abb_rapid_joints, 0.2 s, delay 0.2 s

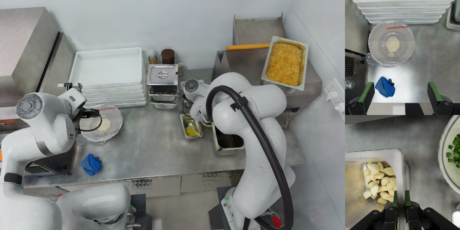R joints 30 25 -16 -125 -39 164 146, 605 -165 74, 37 -18 -91, -93 -2 -38, 14. L joints 6 -62 7 -160 2 126 11, 345 376 395, 47 1 -89, 0 -100 -1, 91. Camera -123 23 1099, 53 -3 -85, -8 -100 -2
T_ROB_R: MoveAbsJ [30.4,25.1,-16.1,-125.2,-39.2,164.2,146.3], vmax, fine, tool0;
T_ROB_R: g_MoveTo 13.6;
T_ROB_L: MoveAbsJ [6.0,-62.2,7.1,-160.3,2.4,125.6,11.4], vmax, fine, tool0;
T_ROB_L: g_MoveTo 90.8;

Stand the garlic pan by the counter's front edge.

T_ROB_R: MoveAbsJ [30.0,19.7,-15.3,-127.4,-37.5,161.2,143.4], vmax, fine, tool0;
T_ROB_R: g_MoveTo 0.0;
